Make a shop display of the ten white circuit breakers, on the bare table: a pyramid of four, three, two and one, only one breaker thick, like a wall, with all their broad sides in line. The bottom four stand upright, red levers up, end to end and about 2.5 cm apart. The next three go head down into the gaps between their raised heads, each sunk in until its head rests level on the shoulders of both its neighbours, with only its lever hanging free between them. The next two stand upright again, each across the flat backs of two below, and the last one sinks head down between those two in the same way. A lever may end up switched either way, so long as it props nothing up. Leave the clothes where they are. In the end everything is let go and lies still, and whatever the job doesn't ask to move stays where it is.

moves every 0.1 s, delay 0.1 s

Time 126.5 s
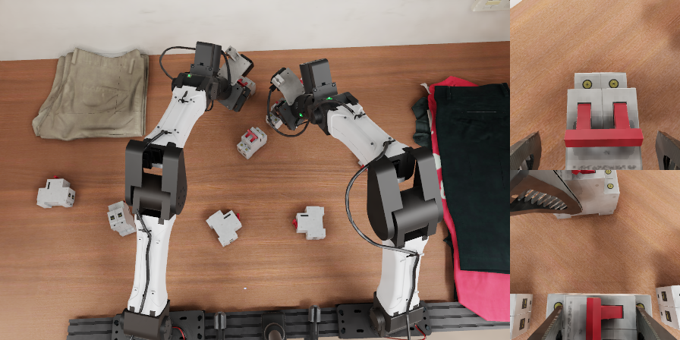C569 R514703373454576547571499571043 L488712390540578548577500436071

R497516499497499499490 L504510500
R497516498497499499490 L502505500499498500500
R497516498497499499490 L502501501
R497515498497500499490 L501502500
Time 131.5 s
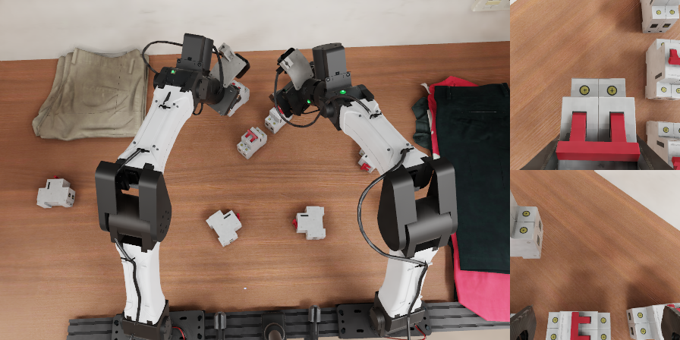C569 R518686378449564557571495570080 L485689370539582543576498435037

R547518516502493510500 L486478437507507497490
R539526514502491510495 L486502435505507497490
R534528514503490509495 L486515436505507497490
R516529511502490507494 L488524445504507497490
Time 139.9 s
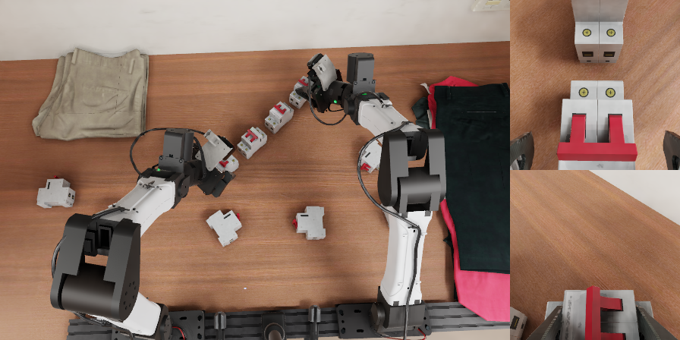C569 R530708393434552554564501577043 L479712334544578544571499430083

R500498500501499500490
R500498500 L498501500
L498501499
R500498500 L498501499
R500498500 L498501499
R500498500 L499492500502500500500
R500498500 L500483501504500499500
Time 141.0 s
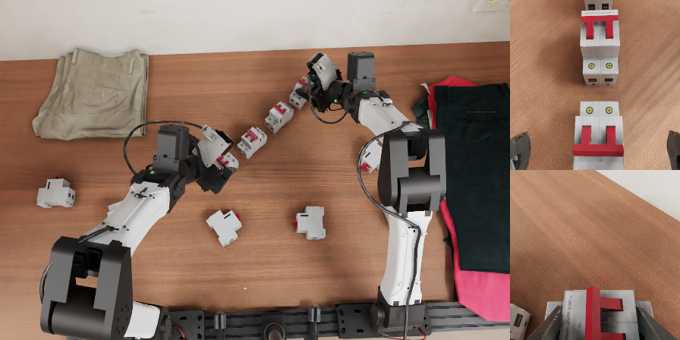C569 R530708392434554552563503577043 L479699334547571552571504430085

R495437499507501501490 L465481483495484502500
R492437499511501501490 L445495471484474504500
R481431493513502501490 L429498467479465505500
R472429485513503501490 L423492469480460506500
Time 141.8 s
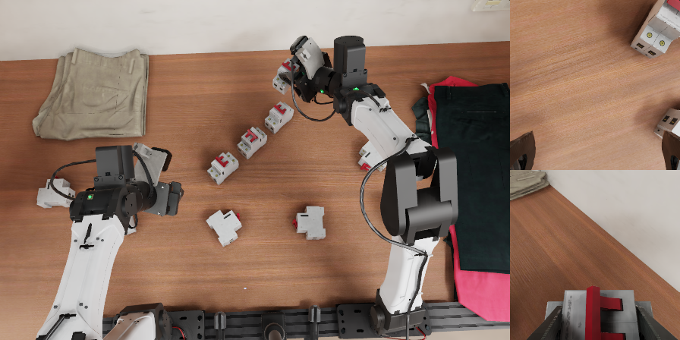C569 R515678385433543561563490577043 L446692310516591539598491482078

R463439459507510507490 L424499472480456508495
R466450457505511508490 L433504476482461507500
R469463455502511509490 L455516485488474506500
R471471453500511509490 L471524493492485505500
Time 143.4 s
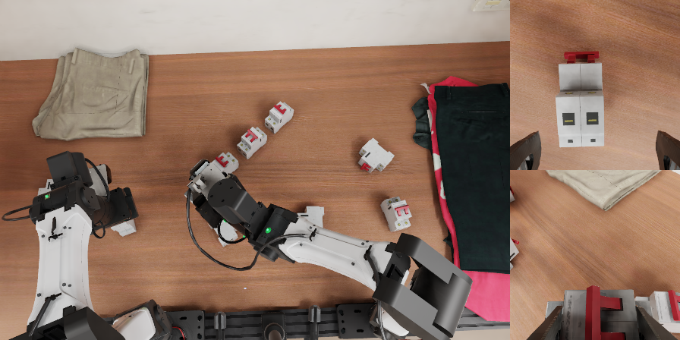C569 R468687312436552557567500574043 L421698299496598519593497535072

R501525501500509498490 L493507495495498502500
R496516510501508501490 L493507495495498502500
R497510512501507502490 L493506496496498502500
R498503511502506502490 L495503497498499502500
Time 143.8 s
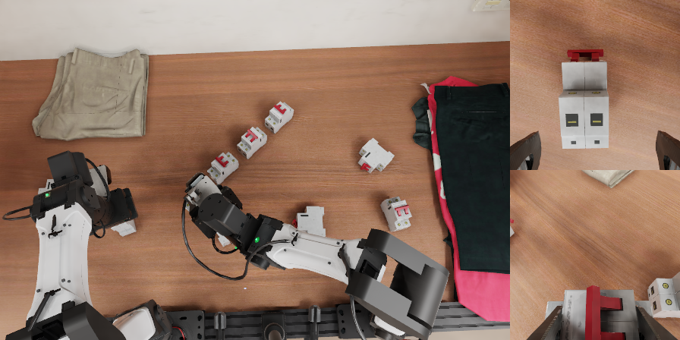C569 R466697310440556558569499573043 L421699298495599516593499536072

R499493510503506504490 L497501498
R500488509503506504490
R501488508502506503490
R501489507502505503490
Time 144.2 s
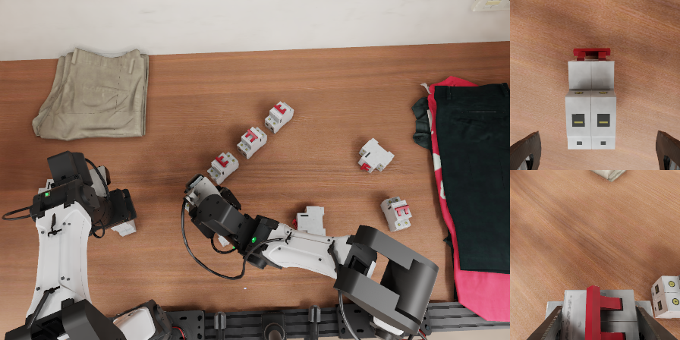C569 R465699311441555558569499572043 L420699298494599515593500537072

R501489507502505503490
R502491507502505502490
R502491507502505502490
R502491507502505503490
R502491507502505503490
R502491507502505502490
R502491506502505502490
R502491506502505502490
R503491507502505502490
R502491507502505502490
R502491506502505502490
R502491506502505502490
R502491507502505502490
R502491506502505502490
R502491506502505502490
R502491506502505502490
R502491506502505502490
R502491506502505502490
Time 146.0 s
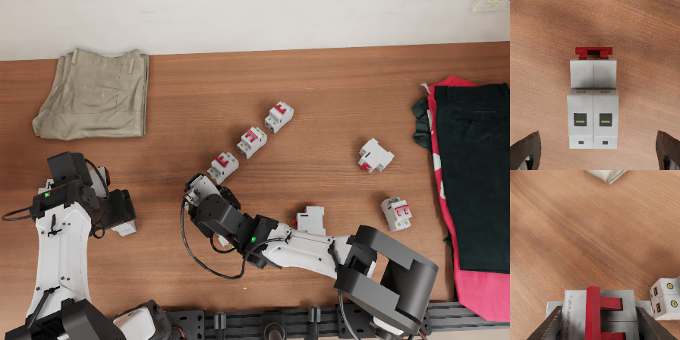C569 R465698311441555559570499571043 L420700298493599515593501537072

R501492505501504502490
R501493503501503502490
R501495502
R501496501
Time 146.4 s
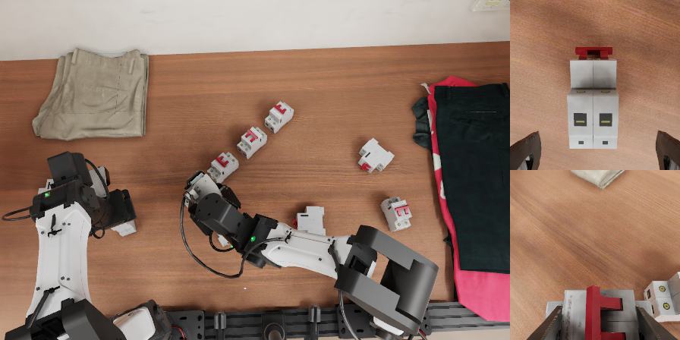C569 R465697313442554562572499569043 L420700298493599515593501537072

R500496500
R500496500
R497499502 L499504502
R494502504500499502490 L497508504501501500500
R488508508501499503490 L496516505502501500500
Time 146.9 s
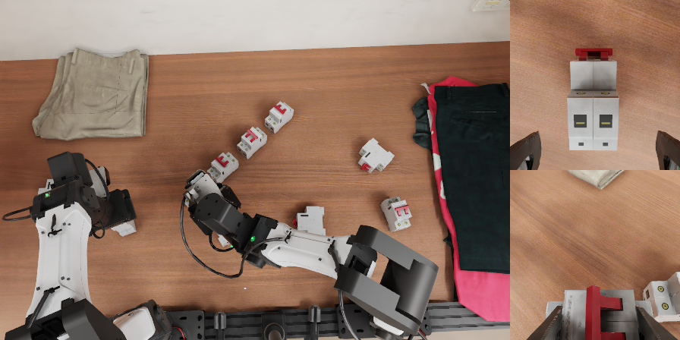C569 R465697313442553562573499569043 L419700298493598516593501537072

R486514510501498503490 L497522504
R489513507 L500520501499502499500
R492513506 L501519501498502499500
R492509508 L500517502
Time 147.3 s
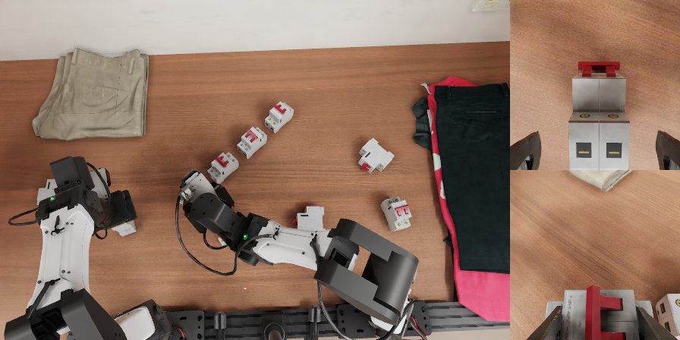C569 R461701315441551562573500569043 L418705300492598519593501537072

R491508508500498502490 L500517501
R494508507 L501515500
R497508504 L501513500
R498508503 L501512500
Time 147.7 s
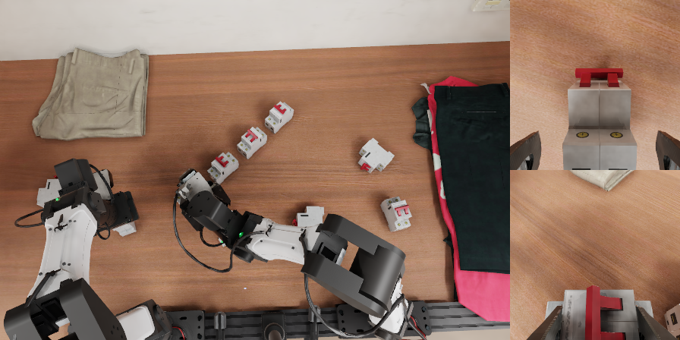C569 R459704317440551562572501569043 L417709300492598519593501537072

R499508502500498499490 L502512500
R500509502 L501509499
R500508501499498498490 L501507499
R500505501 L500505500
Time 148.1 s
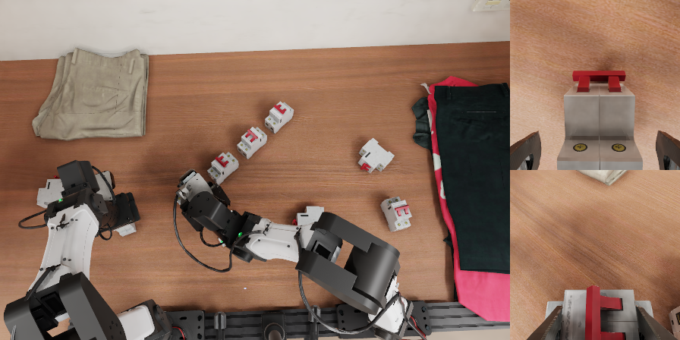C569 R458707317441551562572500569043 L417711300492598519593501537072

R500502502 L501504500
R500502501 L501504500
R501502501 L501504500
R501503501 L501504500
R501503501 L501504500
R501503501 L501504500
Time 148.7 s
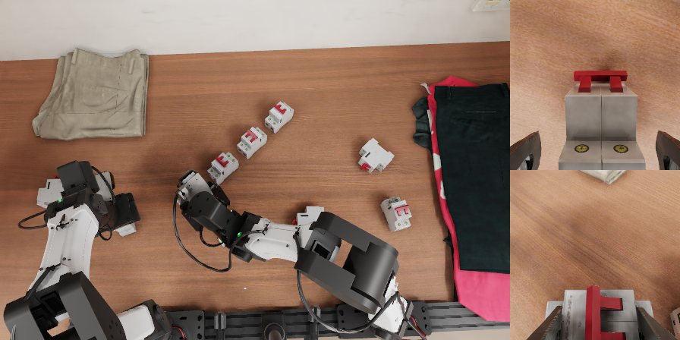C569 R458707317441552562572501569043 L417712300492598518593501537072

R501503501 L501503500
R501502501
R501502501
R501502501
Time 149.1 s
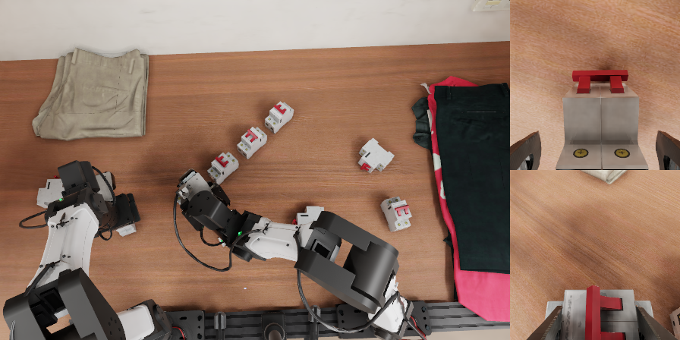C569 R458707317440552561572501570043 L417713300492598517593501536072

R500502500
R501502500
hold
hold
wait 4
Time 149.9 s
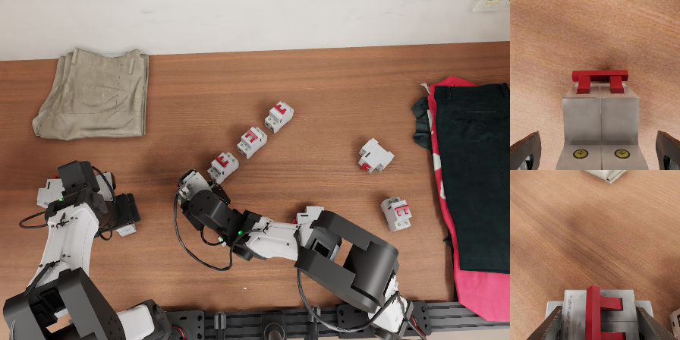C569 R458707317440552561571500570043 L417713300492598517593501536072

hold
hold
R501504499500500500538 L500500500500500500460
R501506499499500499538 L500500500500500500460
R501507499499500499522 L500500500500500500478
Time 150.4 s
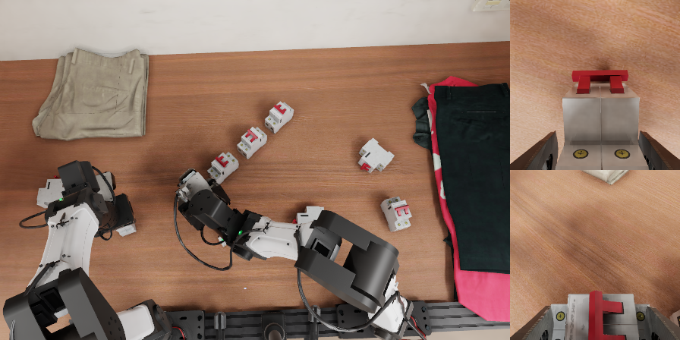C569 R458707317440551561571500570069 L417713300492598517593501536043

R502507499 L500499500500500500492
R501497500500500500500 L500499500500500501492
R500486501502500502500 L500499500500500501492
R500467502504501505500 L499486503502500501490
R501449504506502509500 L498472506504500502490
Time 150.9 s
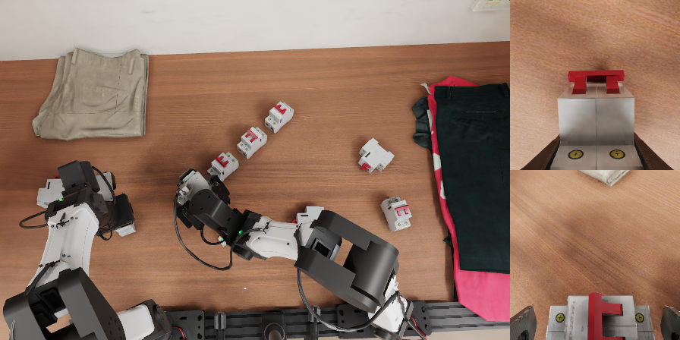C569 R458706318439551561571500570080 L417713300493598517593501536036

R503444502505503510500 L498456507504501502490
R507452500503503509500 L496442511507502503490
R514477496497503505500 L494450517508511503490
R520496493491503502500 L494467515506519503490
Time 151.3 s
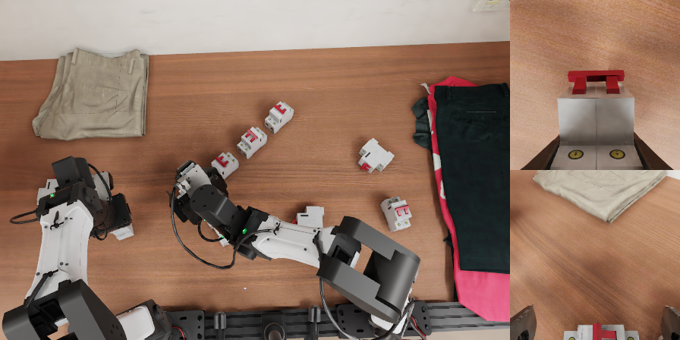C569 R458692318435542563571503570080 L418705298494599513594501535036

R531506490483505502500 L497483511502529502490
R539510486478506503500 L499487509501537501490
R545507484472510507506 L499488510502541500490
R548505482468513509506 L499488511504544500490
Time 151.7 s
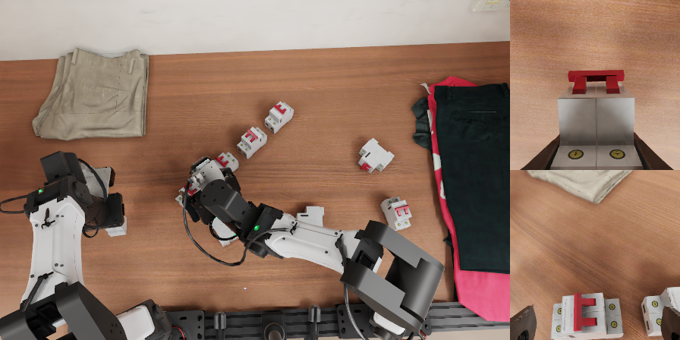C569 R467693317440553560575512565081 L417702298498599512600501510036

R551506480464517510507 L501495510505542500490
R551507479463519510505 L503503508505539499490
R550508478462522511500 L503509508505528499490
R549508478462524511500 L503515506504518499490
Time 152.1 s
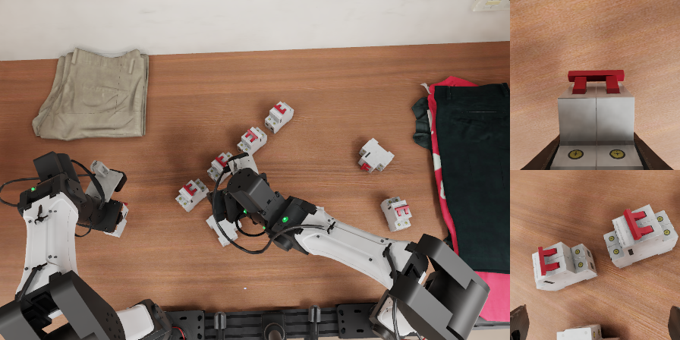C569 R485695313447570549584535542090 L417704299503599513596500472036

R548508478462528510500 L505514502502510498490
R547508478462530510500 L505510500501506497490
R547507478462533511500 L504502503502503498490
R547506479463535511500 L503499504503502498490
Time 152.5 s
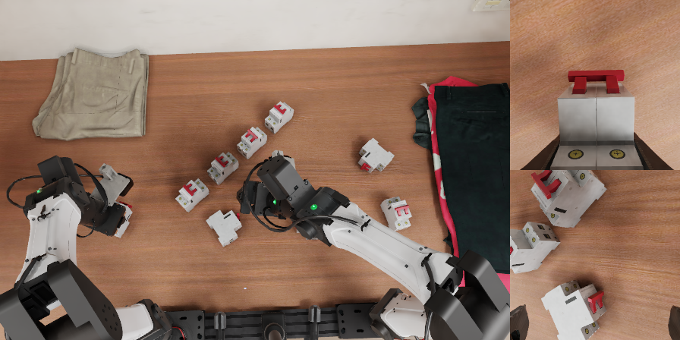C569 R502697309455583533588548499090 L417709299505599513593500462036

R546507478463538511500 L504498503503502498490
R545508477462540510500 L504498503502501498490
R545509477462543511500 L504497503502501498490
R545508478462546511500 L503496503502501498490
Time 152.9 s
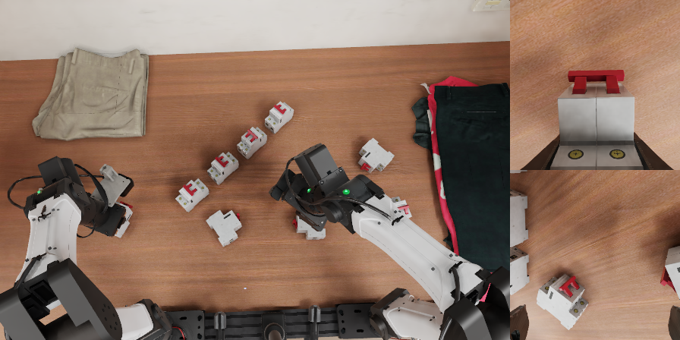C569 R519698305459589518573544448090 L417709299505599513592501461036

R543508478463548512500 L503496503502501498490
R541509477464548512500 L503496504502501498490
R533508478468544511500 L503496504502501498490
R527507480472539510500 L503496504502500498490
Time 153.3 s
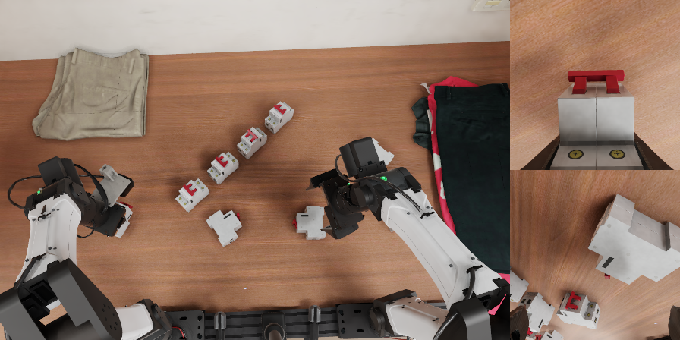C569 R536699301457590507531522408090 L417709299505599513592501461036

R515512484479528509500 L503496504502500498490
R508518486483520507500 L503496504502500498490
R499524485487510505500 L503496504502500498490
R494529487490504503500 L503496504502500498490
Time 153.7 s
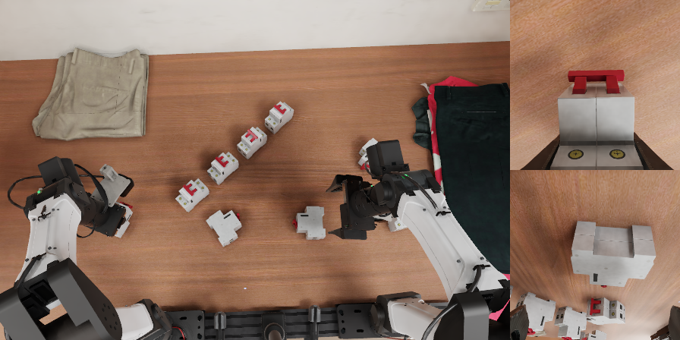C569 R542701300452587505502507400090 L417709299505599513592500461036

R493526486492501502500 L503496503
R495521485493500501500 L502496503
R496514485493500501500 L501496502
R496511485494500500500 L500497502
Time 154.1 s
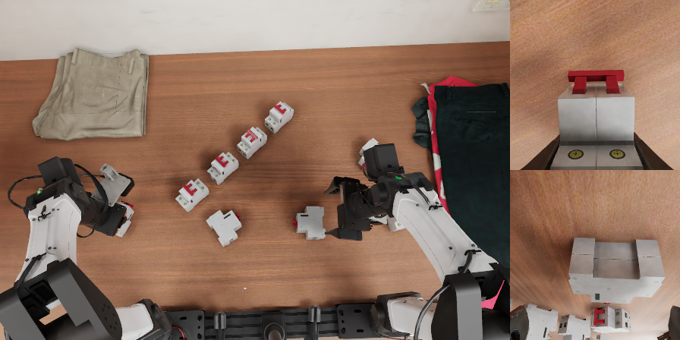C569 R541707300451587504500505400090 L418709300507599514592499461036

R496509485494500500500 L500497502
R497509485494500500500 L500497502
R497509486494500500500 L500497502
R498509486495500500500 L500497502
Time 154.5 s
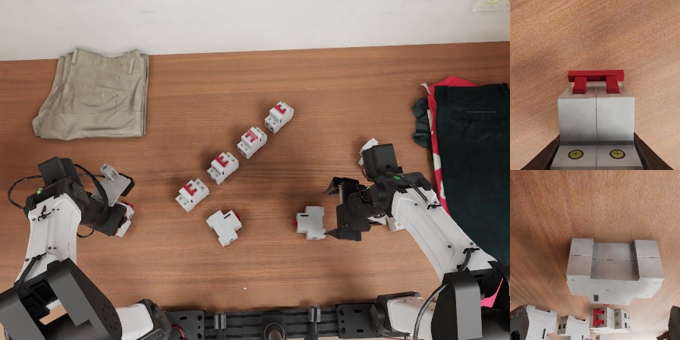C569 R541707300451587503500504400090 L418709300507599514592499461036

R498509486495500500500 L500497502
R498509486495500500500 L500497502
R498508486495500500500 L500497502
R498508486495500500500 L499497502
R498506489496500501500 L499497502
R498505490496500501500 L499497502
R498505490496500501500 L499497502
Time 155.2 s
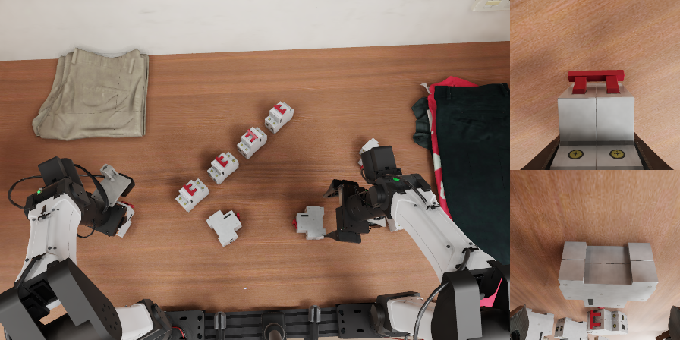C569 R541708299451587502500502400090 L418709300507599514592499461036

R498505491496500500500 L499497502
R498505491496500500500 L499497502
R498505491496500500500 L499497502
R498505491497500500500 L499497503
R498505491497500500500 L499497502
R499505491496500500500 L499498501
R499504492497500500500
R499504492497500500500
R499504492497500500500
R499504492497500500500
R499504492497500500500
R499504492
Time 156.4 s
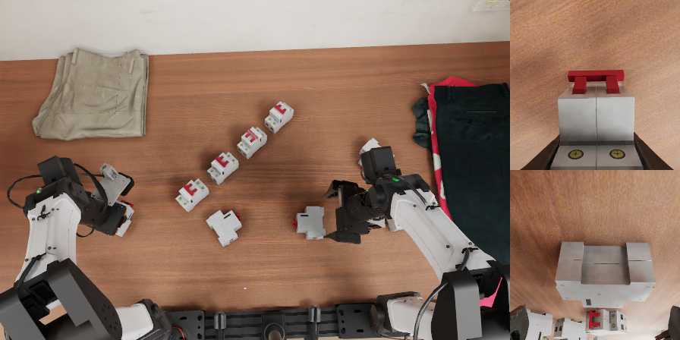C569 R540708298450587501500502400090 L418709300507599514592499461036

R499503494
R499501497
R499500498
R499500498
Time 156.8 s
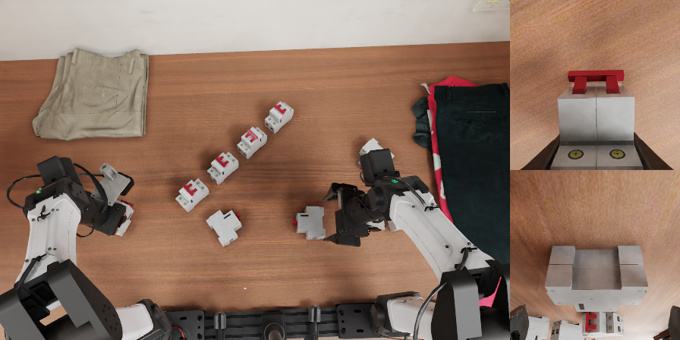C569 R540709297451587500500500400090 L418708300507599515592500461036

R497503499 L500502501
R495507500 L500503501501501501490
R493513501 L501506502
R493518500 L501509501502501501490
R495515498497500500500 L502510498
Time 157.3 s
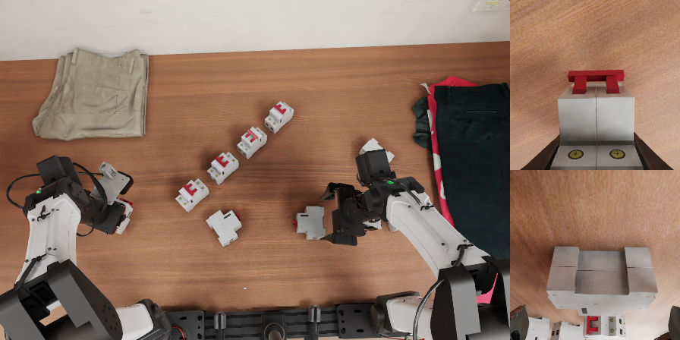C569 R539711298450587501500501400090 L417708301505598517592502461036

R496513497 L505512494498500499490
R496512499 L507513491496500498490
R496512498 L506513491496500498490
R497511497 L506514491496501498490
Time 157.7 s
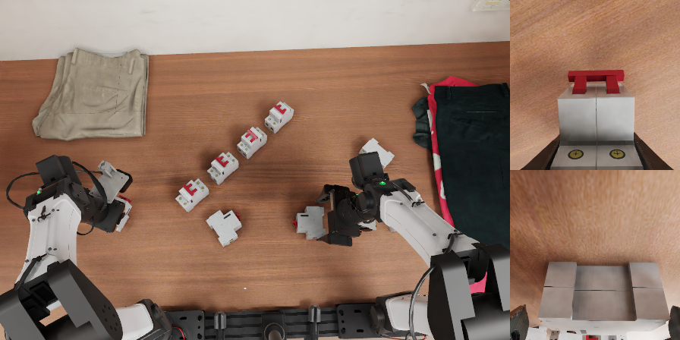C569 R537715298450587500501500400090 L416708302504598519592503461036

R498508498 L506514491496501498490
R498508498 L506514491496501498490
R498509498 L506514491496500497490
R498509498 L507514491496500497490
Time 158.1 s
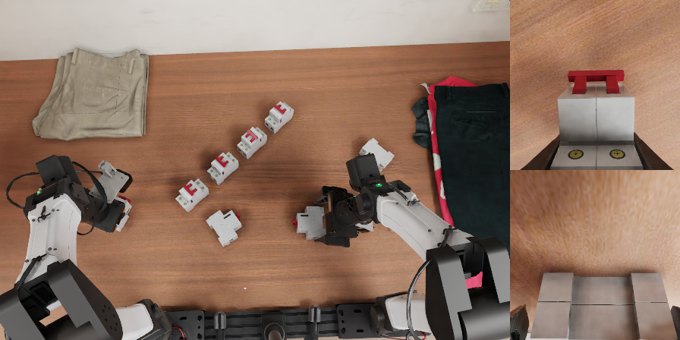C569 R536718298450587500500500400090 L417708302505598519592503461036

R498507498 L506511492496500498490
R498504498 L504510494497500498490
R499502498 L504510494497501498490
R500502498 L504510494497501498490
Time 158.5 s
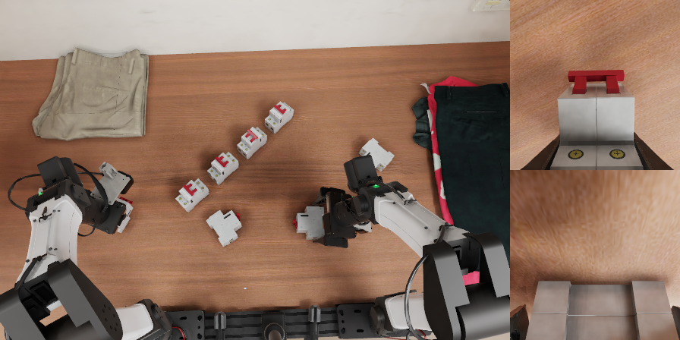C569 R536719297450587499500500400090 L417709302505598518592503461036

R500502499 L504510494497500498490
R500502499 L504510494497500498490
R500502499 L504510494497500498490
R500502499 L504510493496500498490
R500502499 L504510493496500498490
R500502499 L504509494497500499490
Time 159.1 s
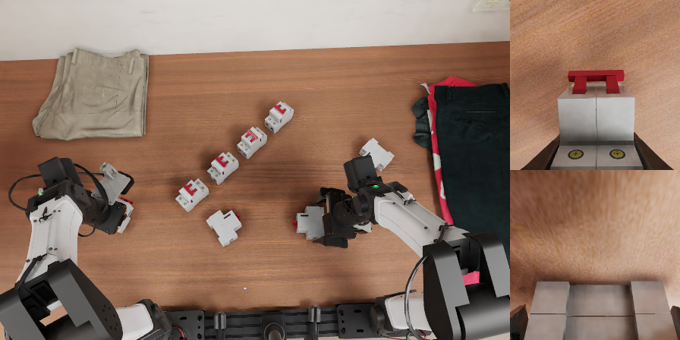C569 R536719297450587499500499400090 L417709302505598518592502461036

L503508495497500499490
L503508495497500499490
L502507496
L502507496
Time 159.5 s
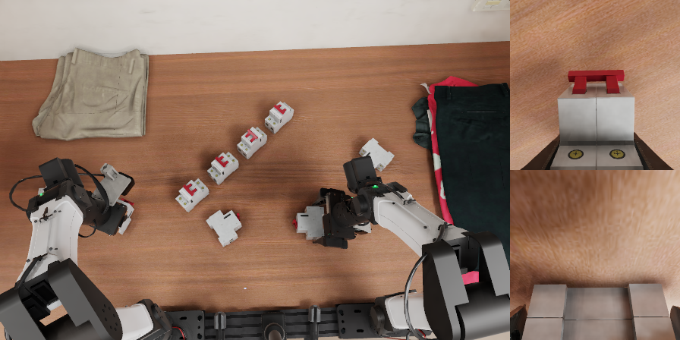C569 R536719297450587499500499400090 L417710301506598518592502461036

L503509495497501498490
L504512493496501498490
L504511494497501498490
L503508495
L502505497
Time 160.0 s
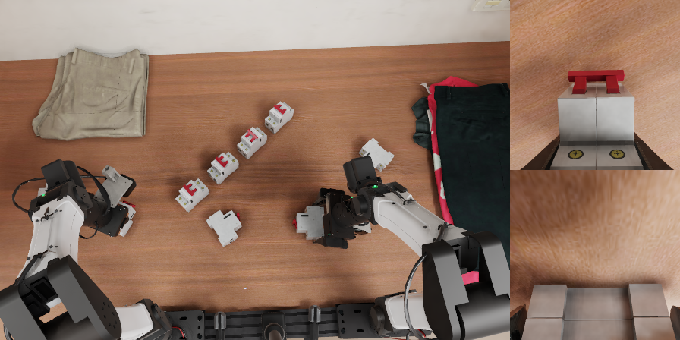C569 R536719297450587499500499400090 L418712300507598516592500461036

L501503498
L501501499500500500490
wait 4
R500500500500500500477 L501504498498500499540
R500500500500500500477 L501507498497500499540
R500500500500500500488 L500506498497500499533
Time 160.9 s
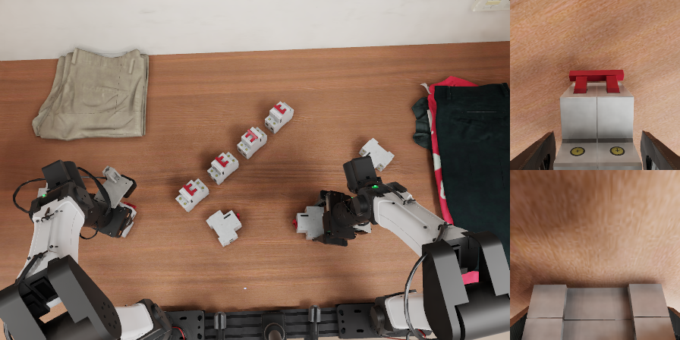C569 R536719297450587499500499400078 L418712300507598516592500461064

R500500500500500500491 L500506498497500499511
R499486504502500500491 L501497499500501500505
R499472507504500501491 L501489499503501501500
R498456509505499501490 L502470501509501504500
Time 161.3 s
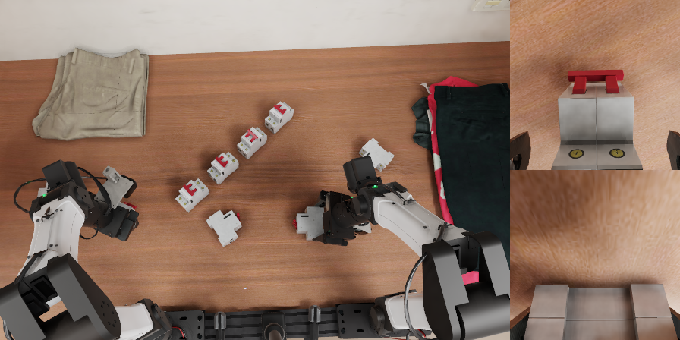C569 R536719296451587497500497400076 L418712300507598516592500461085

R496443517509498502490 L504453502515501506500
R493450526517493503490 L489446508520496506500
R492463529522488503490 L475447513521490505500
R490471532529477501490 L449467513517482498500
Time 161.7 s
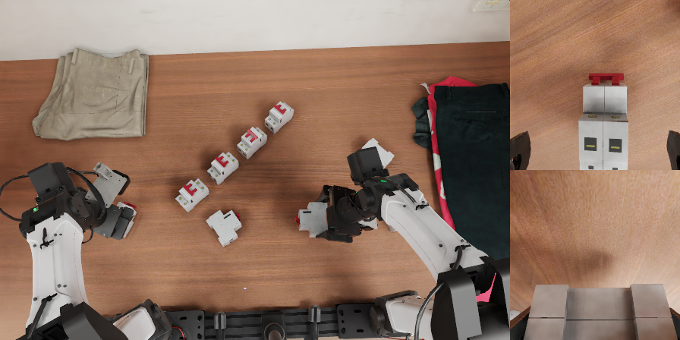C569 R536708297451587499503500400076 L417698301500595533592512464085

R488470538537468500490 L431479516516477492500
R485465546546460498490 L421495515516477489500
R484464548550455495490 L423507514517481487500
R484465548552452492490 L428518515518486488500
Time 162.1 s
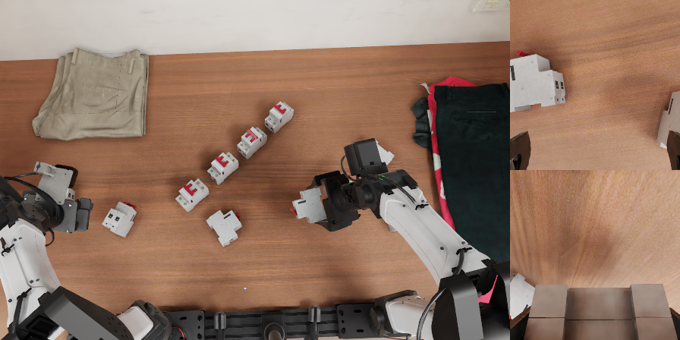C569 R533704307450586513531531410076 L393694304494587548599512491085

R484466549553452489490 L431525517519489490500
R484467548553453486490 L458530516513495491505
R484468546553454484490 L482531513507499491505
R485467546554456481490 L497520511504501494500
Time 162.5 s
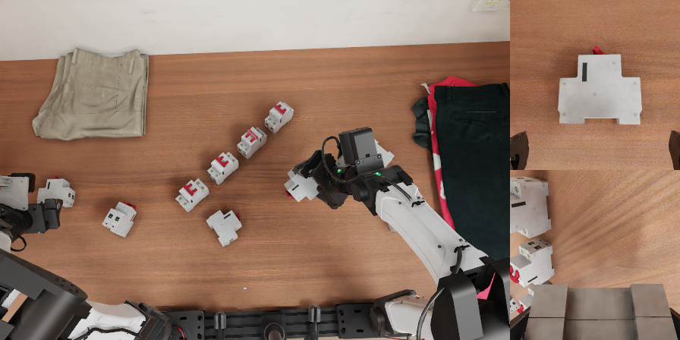C569 R528698321448579531567561457076 L373704308494579560600504505089

R485465546555458479490 L499514508502501496500
R485465546555460477490 L500508504501500497500
R485464547555462475490 L501507503500500497500
R486465545553466474490 L501506502
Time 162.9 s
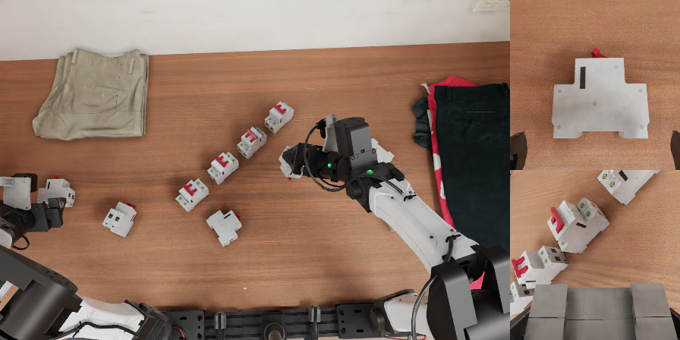C569 R523693334445568548583553520076 L373708310496578563600502504090

R486464543551470474490 L500506502
R487469537542476478490 L500506501
R487474532534482482490 L500506501
R487483528523488489490 L500506501
